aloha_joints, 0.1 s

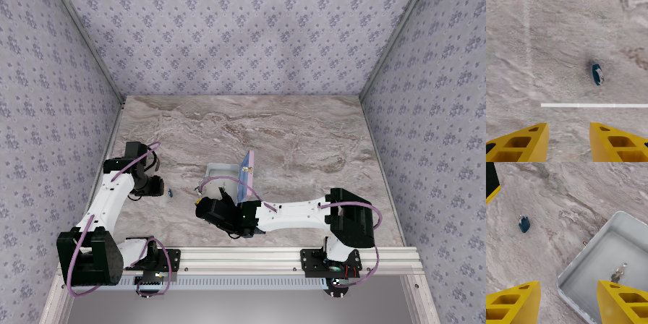R joints 80 96 62 -10 34 27, 169 108 146, 65 49 -58, 61 -79 2, 41. L joints 2 67 48 -59 2 0, 214 304 99, 19 -2 -98, 1 -100 2, 29. Camera -164 -8 945, 50 0 -86, 0 -100 0
[0.031, 1.167, 0.831, -1.036, 0.038, 0.008, 0.31, 1.393, 1.667, 1.086, -0.181, 0.595, 0.469, 0.44]

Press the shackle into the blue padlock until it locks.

[0.148, 1.058, 0.788, -1.038, 0.123, 0.306, 0.32, 1.393, 1.667, 1.086, -0.181, 0.595, 0.469, 0.43]
